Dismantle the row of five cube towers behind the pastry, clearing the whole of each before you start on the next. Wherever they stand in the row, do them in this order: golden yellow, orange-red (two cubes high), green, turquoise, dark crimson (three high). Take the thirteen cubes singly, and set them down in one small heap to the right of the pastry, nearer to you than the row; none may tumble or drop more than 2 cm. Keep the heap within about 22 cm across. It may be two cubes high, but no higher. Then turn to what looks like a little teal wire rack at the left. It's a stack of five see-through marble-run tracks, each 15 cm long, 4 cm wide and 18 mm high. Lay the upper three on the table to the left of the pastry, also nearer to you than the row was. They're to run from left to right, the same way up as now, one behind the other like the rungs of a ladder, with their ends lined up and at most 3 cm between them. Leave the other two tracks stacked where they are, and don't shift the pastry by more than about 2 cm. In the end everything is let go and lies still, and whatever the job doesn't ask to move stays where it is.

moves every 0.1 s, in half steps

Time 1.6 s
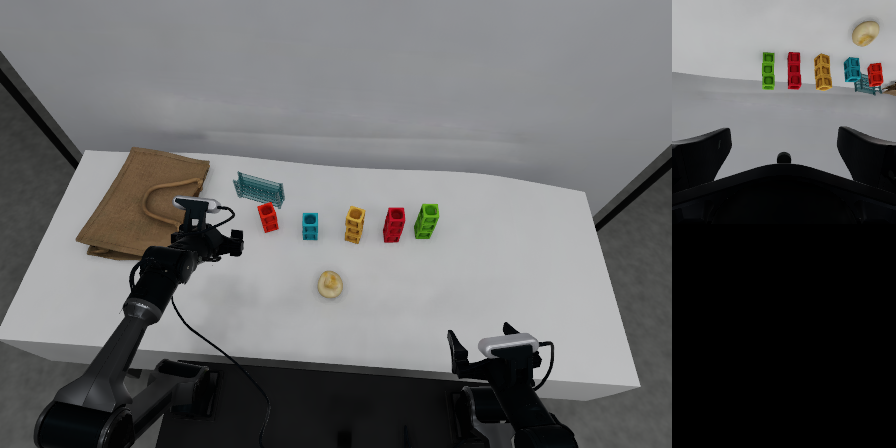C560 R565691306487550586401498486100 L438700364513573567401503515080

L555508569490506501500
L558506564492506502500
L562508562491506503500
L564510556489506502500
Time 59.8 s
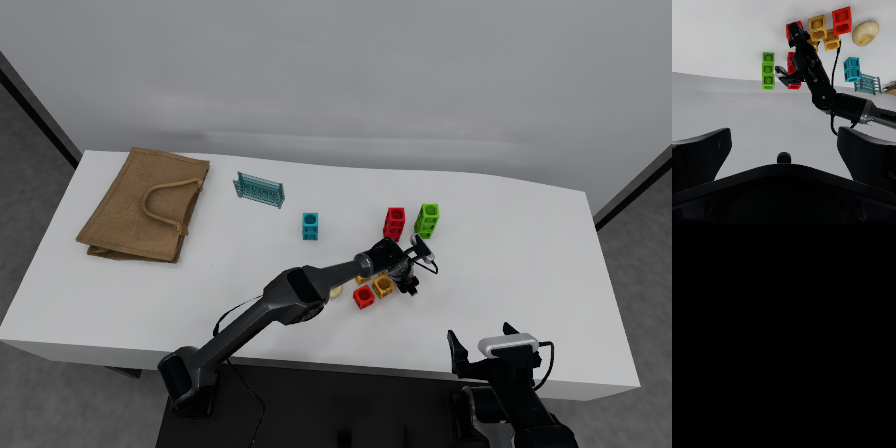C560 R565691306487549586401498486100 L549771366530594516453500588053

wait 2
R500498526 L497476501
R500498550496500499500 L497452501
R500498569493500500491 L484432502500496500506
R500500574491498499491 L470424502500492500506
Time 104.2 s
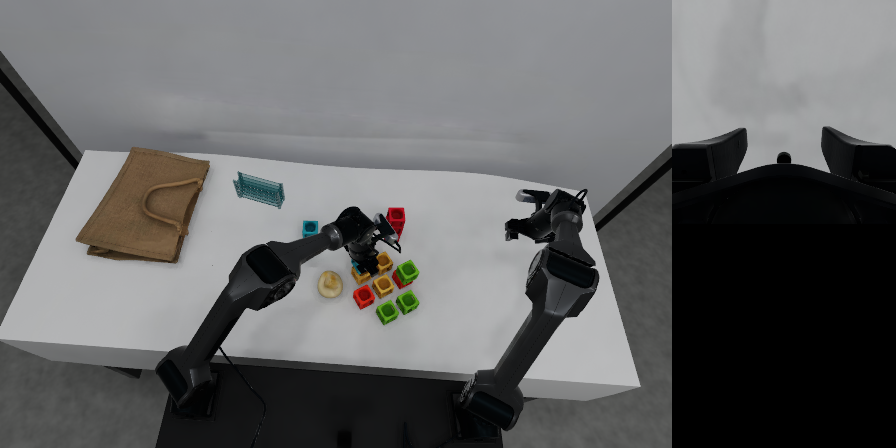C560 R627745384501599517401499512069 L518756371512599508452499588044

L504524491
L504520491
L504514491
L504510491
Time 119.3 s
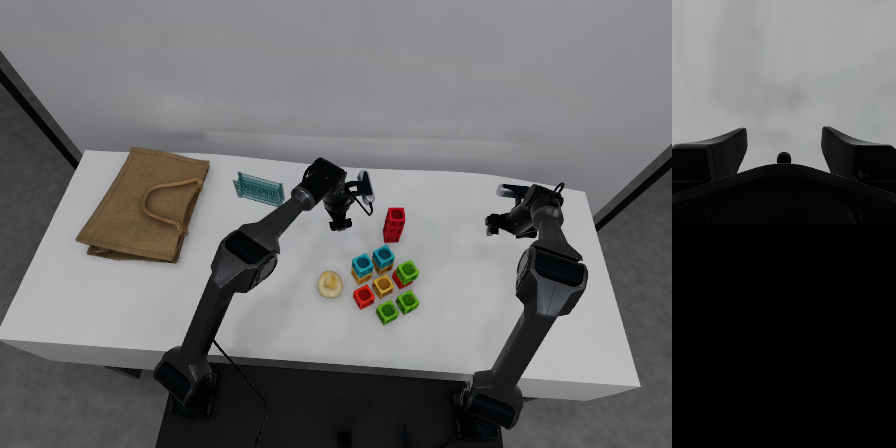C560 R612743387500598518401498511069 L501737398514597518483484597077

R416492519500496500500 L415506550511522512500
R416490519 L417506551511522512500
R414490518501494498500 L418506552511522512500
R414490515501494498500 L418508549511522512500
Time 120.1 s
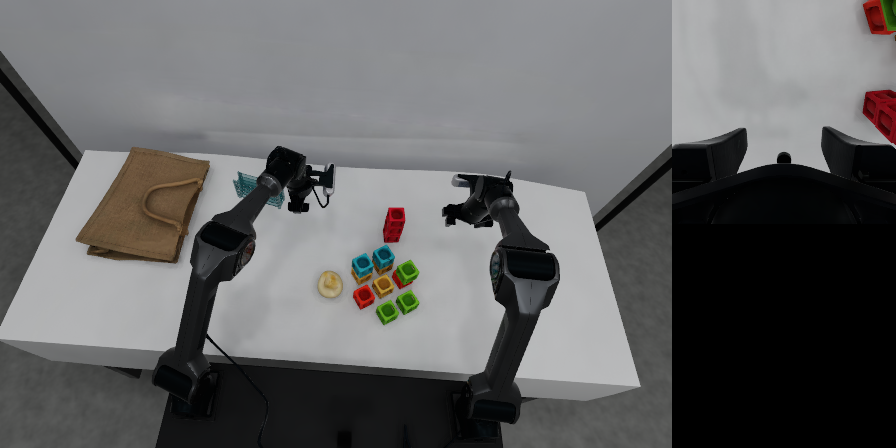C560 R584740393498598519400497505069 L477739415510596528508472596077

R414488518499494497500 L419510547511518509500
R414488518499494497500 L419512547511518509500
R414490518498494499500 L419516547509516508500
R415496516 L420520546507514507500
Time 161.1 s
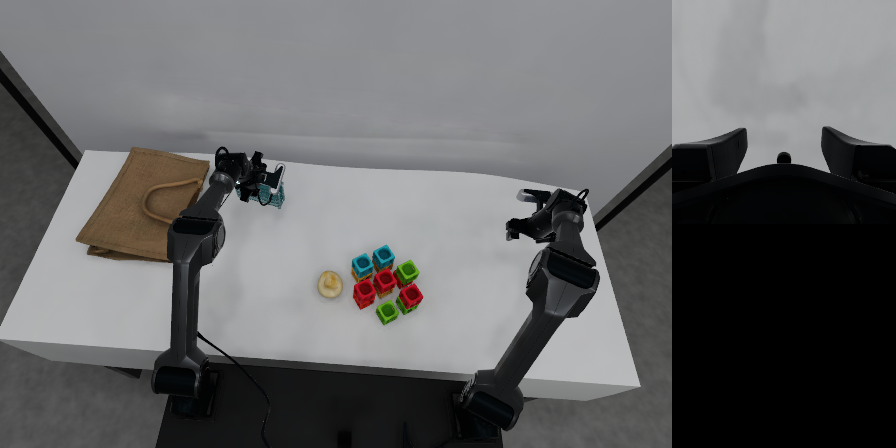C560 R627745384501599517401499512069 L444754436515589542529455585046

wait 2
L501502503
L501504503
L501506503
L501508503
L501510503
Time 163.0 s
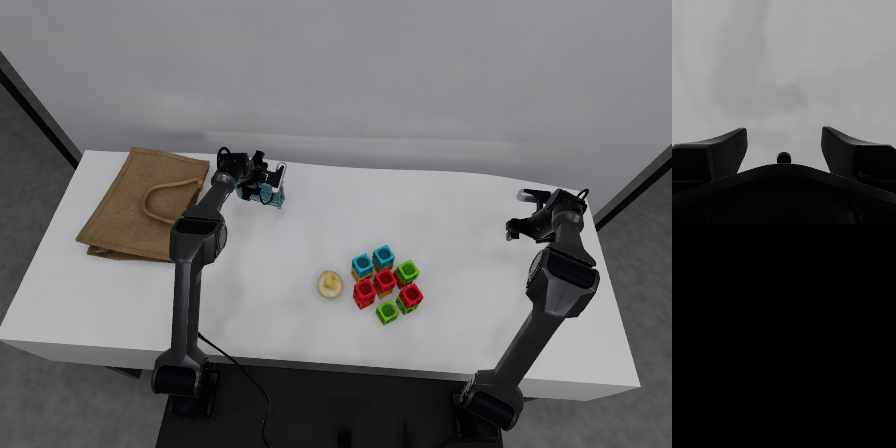C560 R627745384501599517401499512069 L444755438515589544529454584046

L501516498
L499516497
L499516494
L499516494
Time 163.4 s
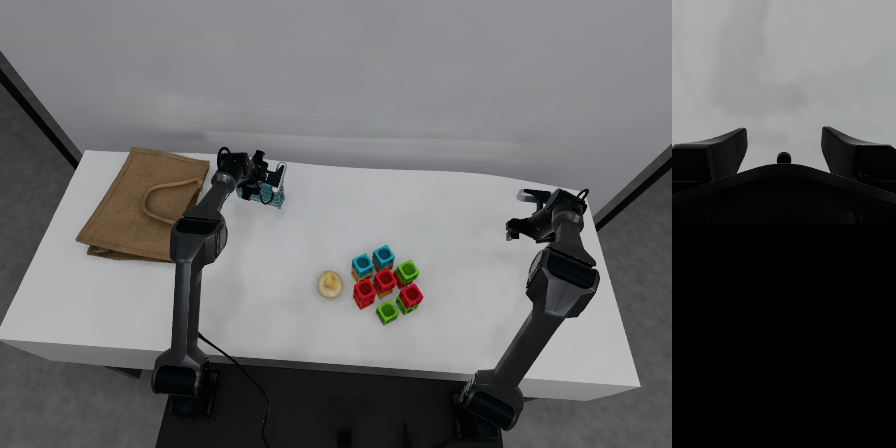C560 R627745384501599517401499512069 L445755438515588544529453584046

L499516494
L499516494
L499514494
L499514494
L500500500500500500500
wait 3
L499494494
L497488491
L493474481
L492458476
L492430487504500501494
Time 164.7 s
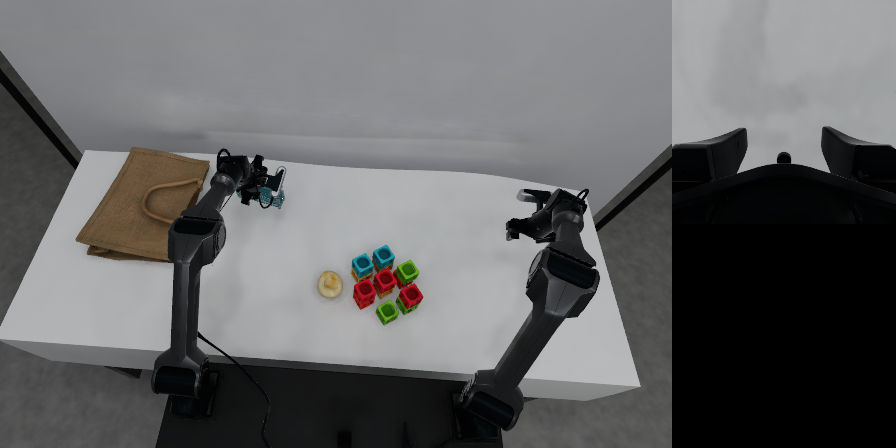C560 R627745384501599517401499512069 L444755434514590541529456585045

L490412501507500500494
L491430503500460478500
L492452502490418457500
L495466504485388440500
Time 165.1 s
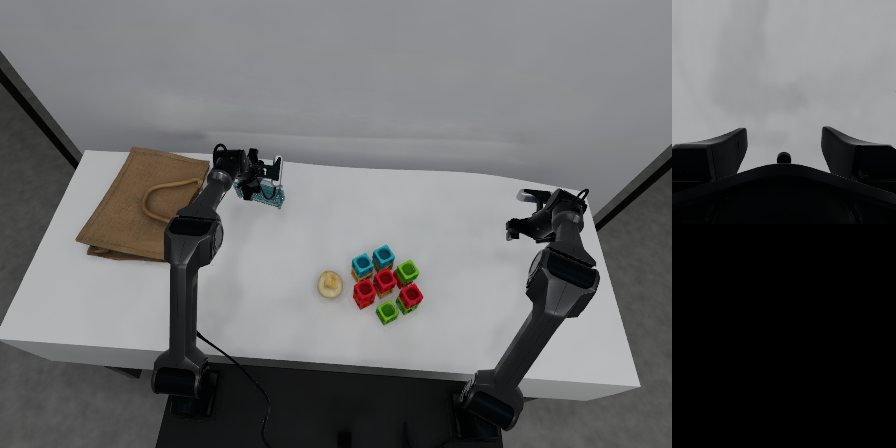C560 R627745384501599517401499512069 L444749434515589542501457590040

L495468504483376434500
L494470506483374434500
L495470504482374433500
L495470504482374433500
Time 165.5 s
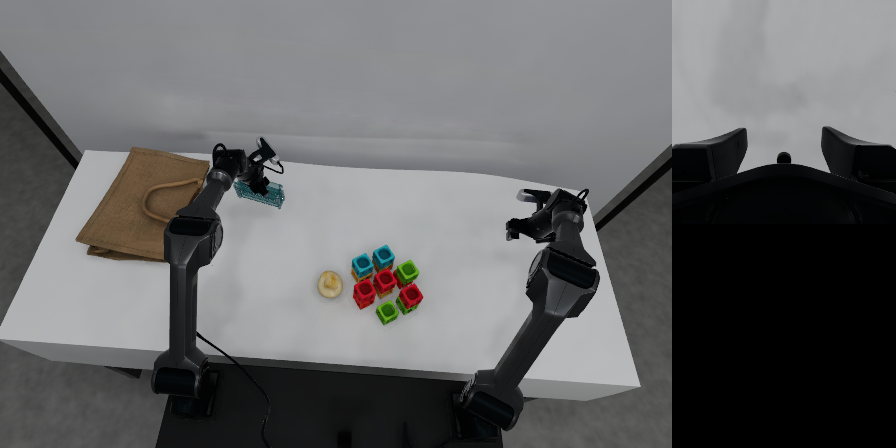C560 R627745384501599517401499512069 L444749434514590542430479568040

L494470506483374431500
L496470507483372431500
L497470505483372431500
L497470505483372431500
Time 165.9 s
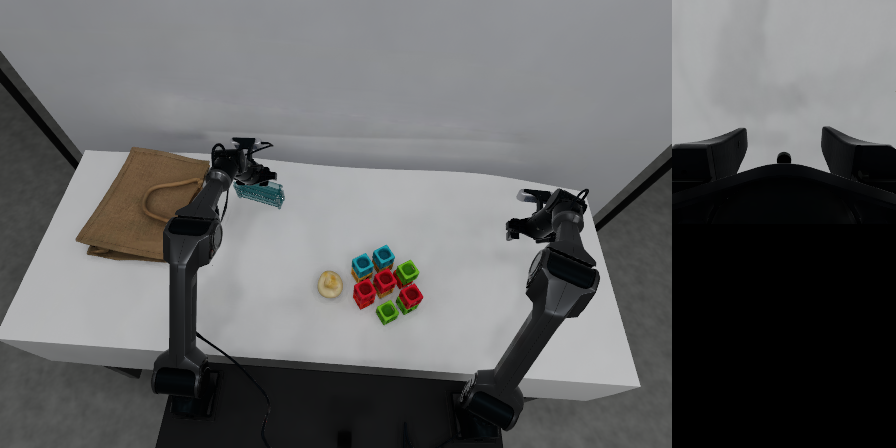C560 R627745384501599517401499512069 L444749434514590542401514504040

L498470503484372432500
L498470503484372432500
L497468505486372431500
L475466520494408443483
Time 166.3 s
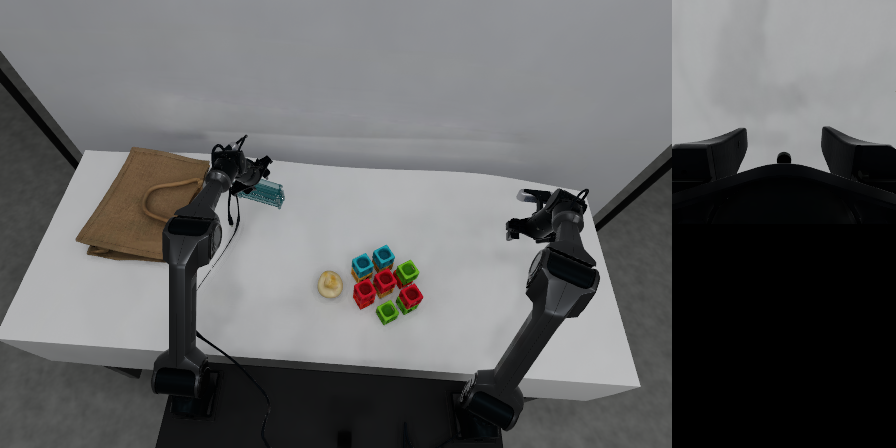C560 R627745384501599517401499512069 L444749433514590541433539437036

L453466531501442458483
L434466538508470469492
L432470539509478475500
L447476530508486481500
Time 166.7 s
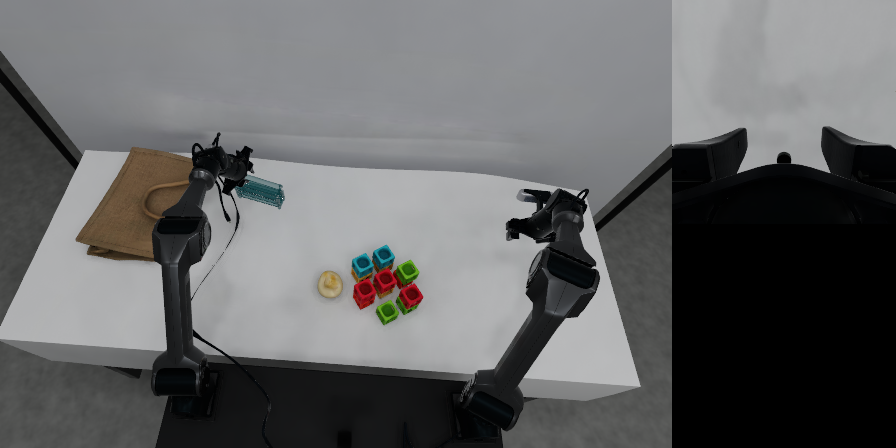C560 R627745384501599517401499512069 L434748438520587545457549425024

L460480524505490484500
L472482520504494486500
L477482516506494487500
L478480515505496489500
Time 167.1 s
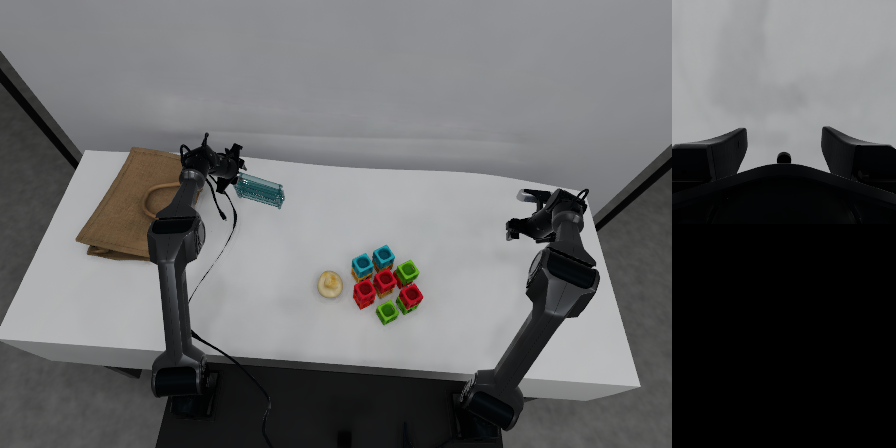C560 R627745384501599517401499512069 L430749441523585547464552423024

L480480513505496492500
L483478511506498494500
L486480510505496492500
L487482513507496490500
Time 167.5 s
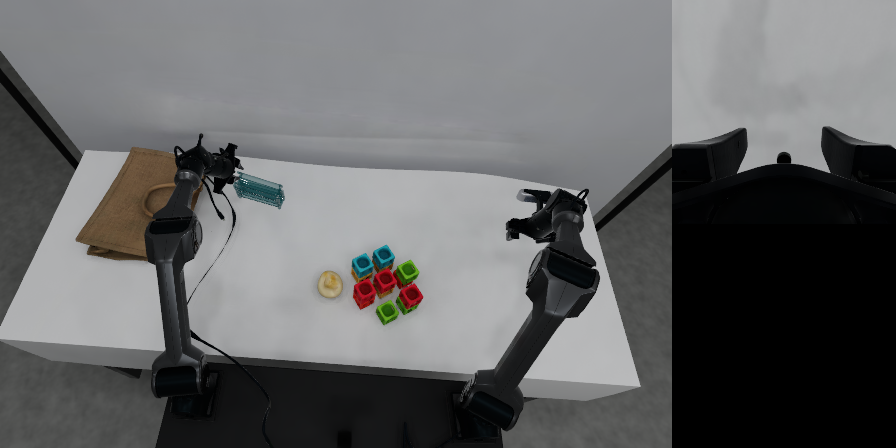C560 R627745384501599517401499512069 L428749442525584548468554422024

L487484513506494487500
L487482513507494490500
L491478511506496494500
L493474510508500498500
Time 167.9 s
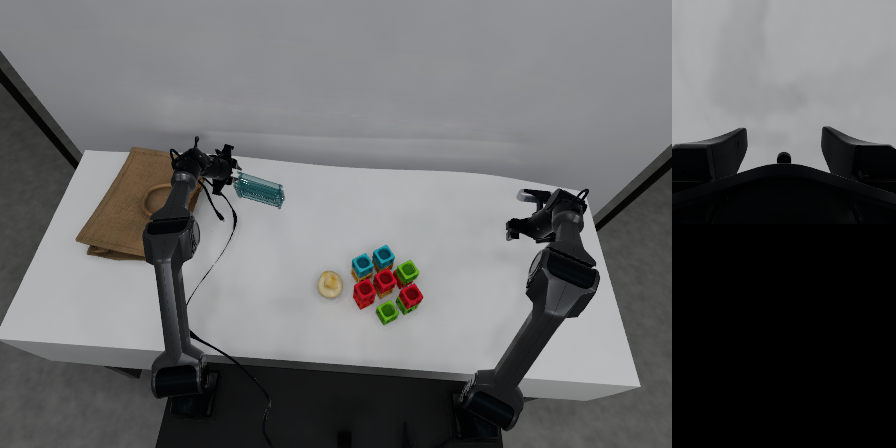C560 R627745384501599517401499512069 L426751442528583548474555421024

L493474510507500500500
L495474511507500500500
L495474511507500500500
L496476509507500500500
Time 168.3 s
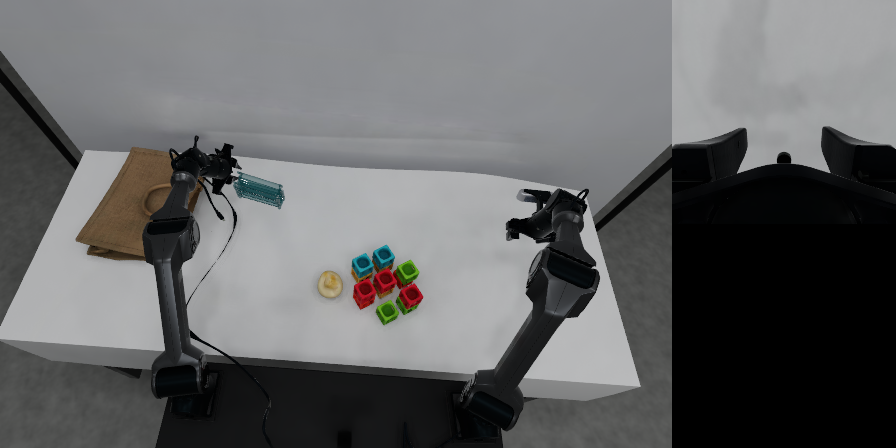C560 R627745384501599517401499512069 L426750442528582549474556421024

L497478508
L497482505
L496488502
L497494501
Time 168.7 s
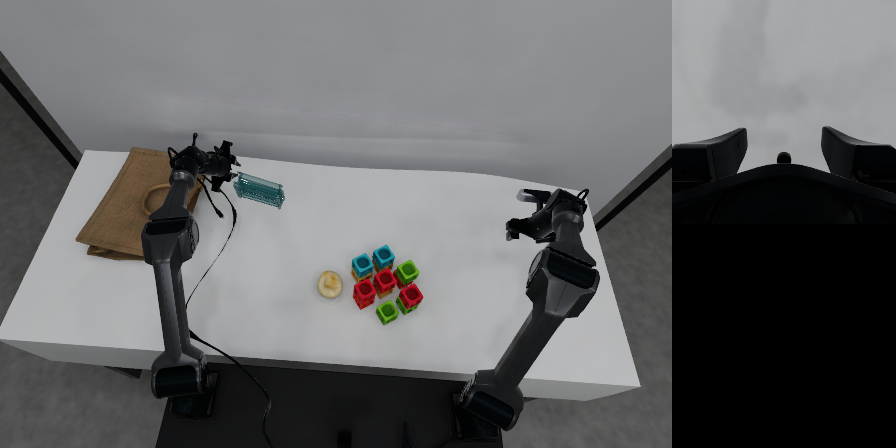C560 R627745384501599517401499512069 L426747443528581551474558423024

hold
hold
L501504498
hold
L501504498
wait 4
L502506501493496510500
L502512501489492521500
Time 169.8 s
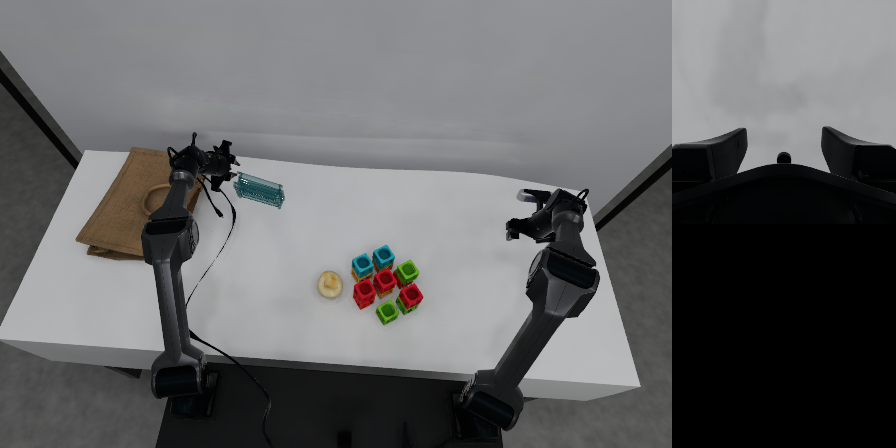C560 R627745384501599517401499512069 L425747444526582551474557422024

L502518501483488530500
L507526497480488535500
L507532497482492524500
L502532497486494515500
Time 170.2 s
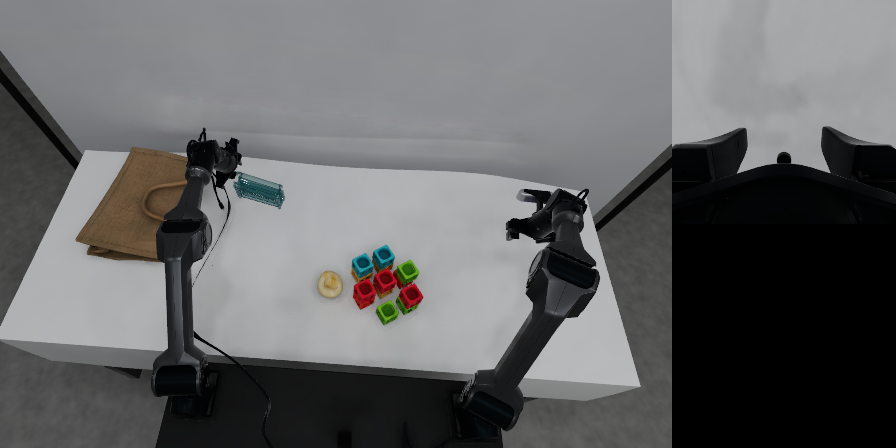C560 R627745384501599517401499512069 L426749445510588546470547417024

L499526497488498507500
L497524498490498505500
L497522498491498503500
L498520496492498505500
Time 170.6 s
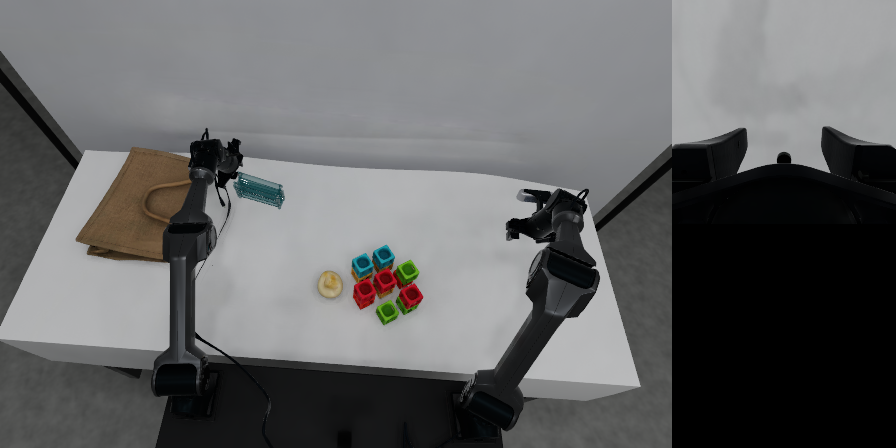C560 R627745384501599517401499512069 L426751446509589544470544416024

L498520496492500505500
L501516496493500503500
L502514494493500503500
L500512493493500503500
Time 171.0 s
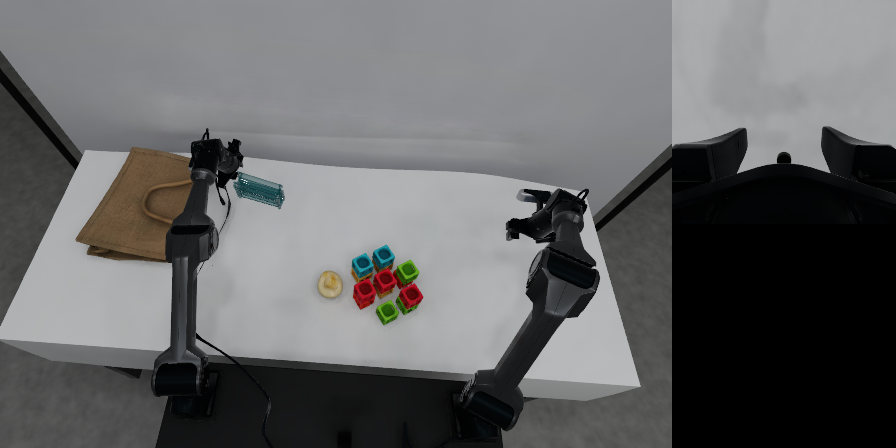C560 R627745384501599517401499512069 L426752446508590543469543415024

L500510493
L500510493
L500510493
L502508494
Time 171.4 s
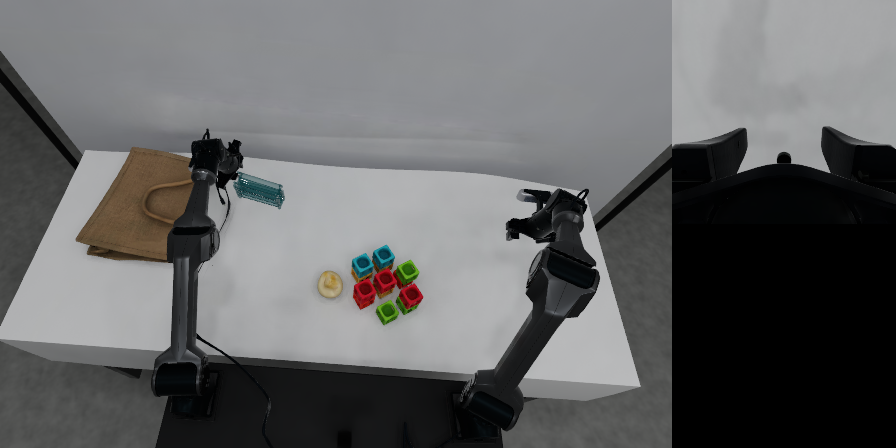C560 R627745384501599517401499512069 L425753446508591541469542415024

L502506497
hold
hold
hold
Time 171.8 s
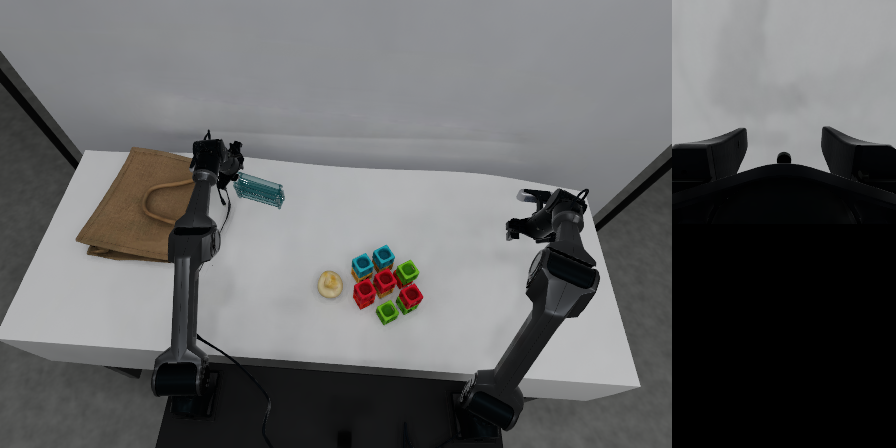C560 R627745384501599517401499512069 L426754445507591540469541414024

hold
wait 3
L500500500500500500476
L500500500500500500476
L500500500500500500490
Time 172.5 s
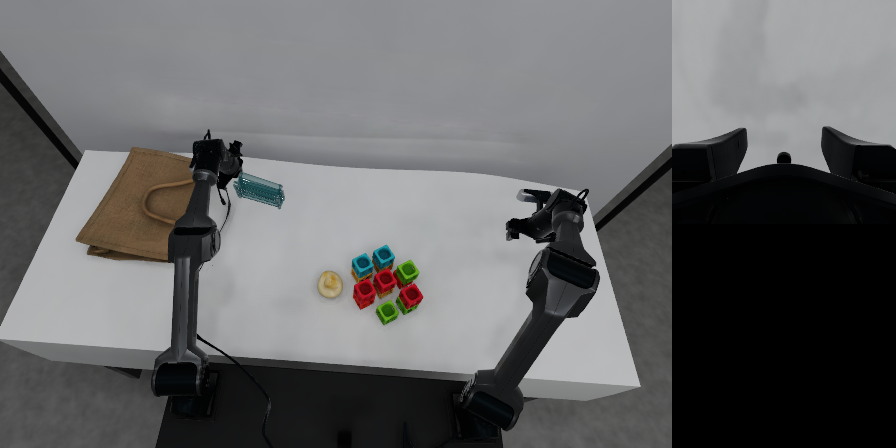C560 R627745384501599517401499512069 L426754445507591541469541414006

L500500500500498500494
L500500500500500500494
L500500500500500500494
hold
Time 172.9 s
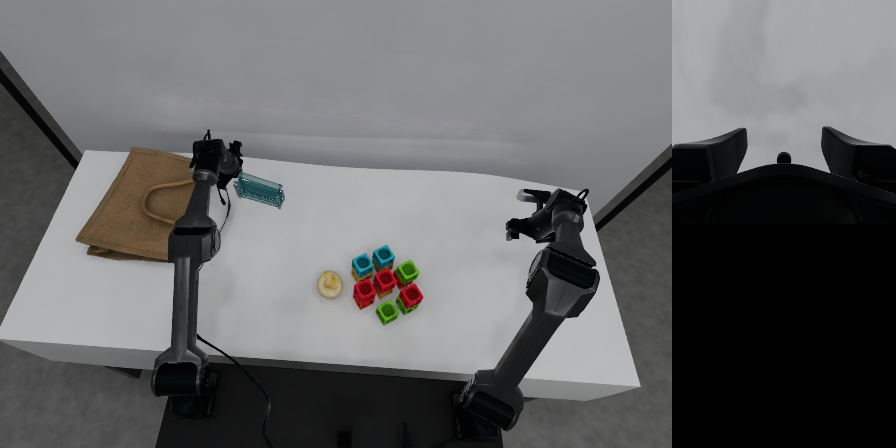C560 R627745384501599517401499512069 L426754445507591541469541414006

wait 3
L500496500
L500494500503500499494
L500488500
L501484503
L501476506506500499494
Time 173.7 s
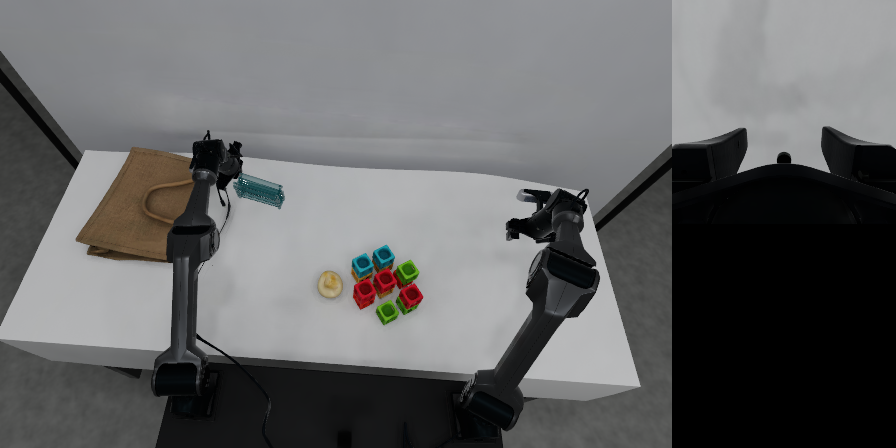C560 R627745384501599517401499512069 L426754445507591540469540414006

L501468506507500497494
L501462506508500498494
L500458507509500497494
L500466507508500498494
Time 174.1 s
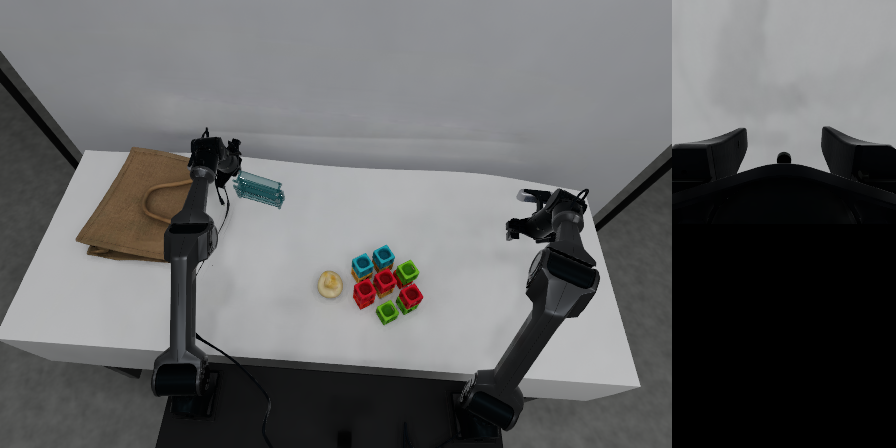C560 R627745384501599517401499512069 L426750444507591541469541414006

L500476507507500497494
L500484507506500499494
L498488506
L498488506
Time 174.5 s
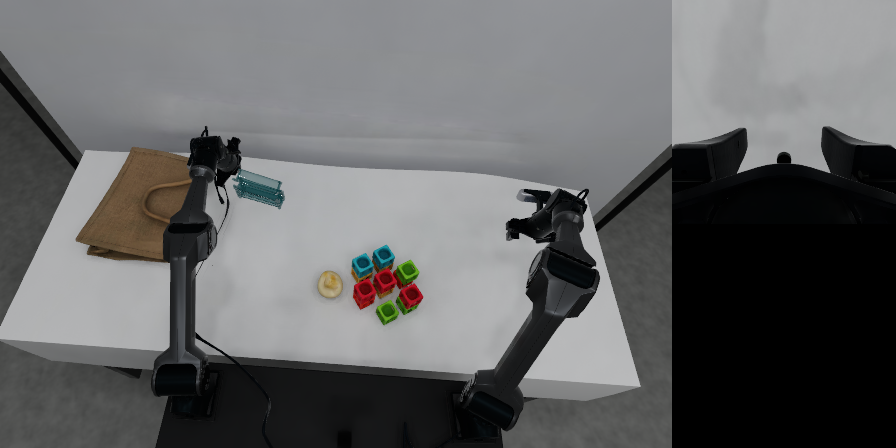C560 R627745384501599517401499512069 L426749445507591542470542414006

L499488504
L499490504
L499492504
L501496503
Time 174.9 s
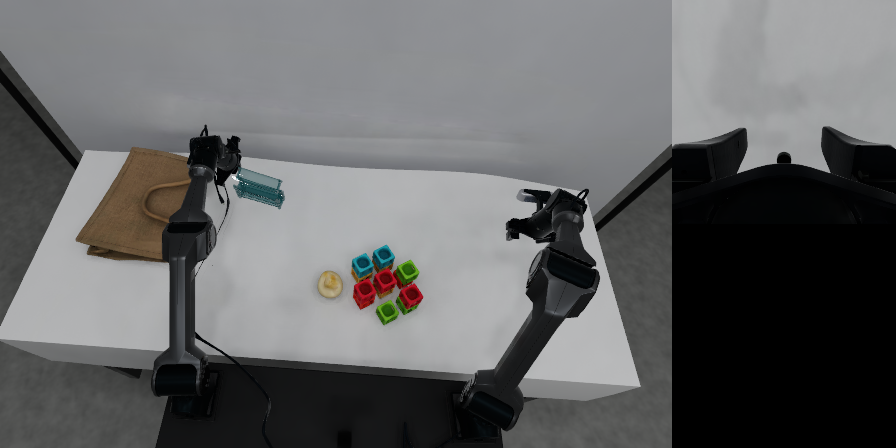C560 R627745384501599517401499512069 L426748445507590544470544415006

hold
hold
L500484488
L503468478
L511466454
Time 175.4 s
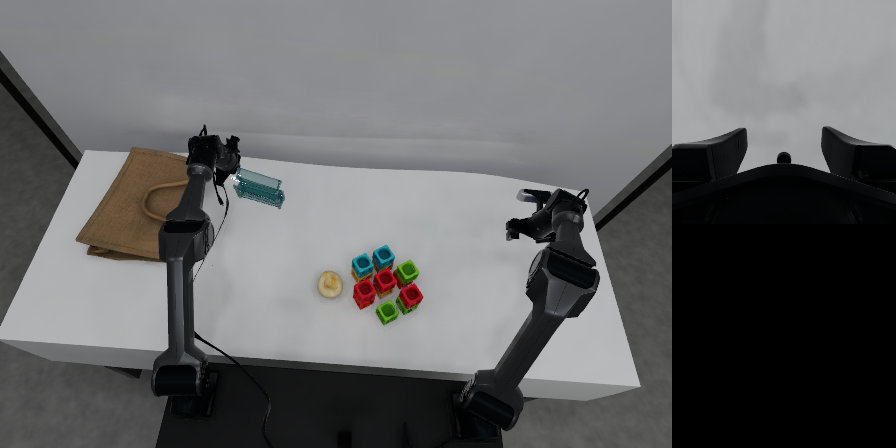C560 R627745384501599517401499512069 L426745442507590543470543415006

L519470438
L529486426497498501494
L537498421492496502494
L538510420486492503494
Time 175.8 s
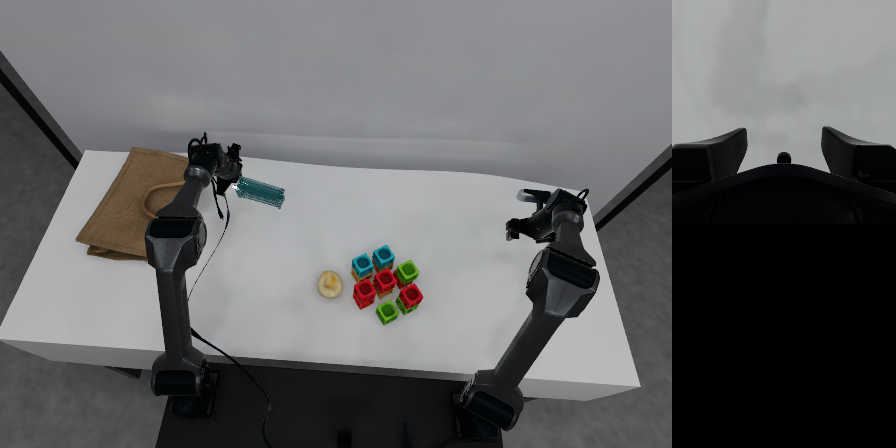C560 R627745384501599517401499512069 L430741430507591541471541414006

L533516417483488503494
L529524416481486507494
L528528418478484507494
L526534419477482506494
